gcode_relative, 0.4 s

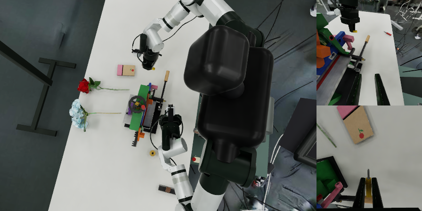R 353 -246 92, 7 21 -97, -22 -95 -22, 12. L 180 19 160, 17 -77 -61, -97 -23 3, 27. Camera 198 234 1250, 5 -22 -97, -98 -22 0

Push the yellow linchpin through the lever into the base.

T1 G91 G1 X-46.7 Y37.1 Z16.4 A7.5 B13.3 C-21.7 S0.0
T2 G91 G1 X13.1 Y-67.3 Z33.2 A15.5 B2.0 C-13.2 S26.1
